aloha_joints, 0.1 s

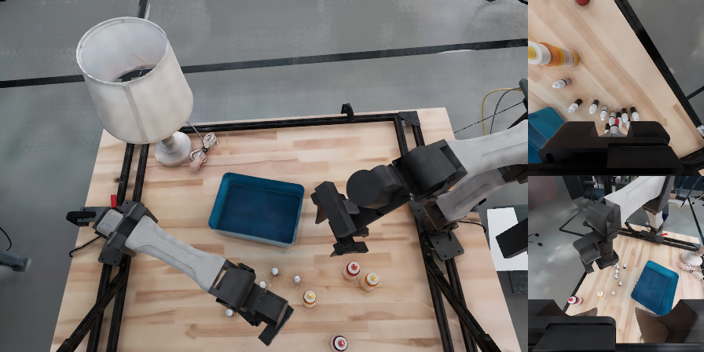R joints 0 76 86 -50 0 -1, -109 -132 297, -25 71 -66, 94 33 1, 72. L joints -14 135 125 -78 1 12, -190 77 98, -3 -3 -100, -77 64 0, 13. Camera -315 -61 1001, 45 8 -89, 0 -100 -9
[-0.245, 2.358, 2.187, -1.359, 0.011, 0.212, 0.18, 0.001, 1.335, 1.499, -0.881, -0.007, -0.018, 0.98]

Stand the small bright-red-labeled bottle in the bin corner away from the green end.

[-0.196, 2.287, 2.289, -1.449, 0.001, 0.190, 0.00, 0.001, 1.335, 1.499, -0.881, -0.007, -0.018, 0.98]
